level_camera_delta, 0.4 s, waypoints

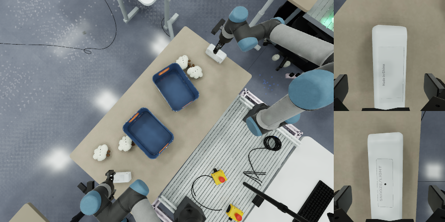R 335 958 550, 0 100 0, 64 0 77, 85. L -297 956 -264, 0 100 0, -6 0 100, 85. Camera 1071, 0 99 14, 100 0 0

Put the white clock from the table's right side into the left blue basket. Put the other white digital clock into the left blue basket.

R497532496500499500500 L505533505500500500500
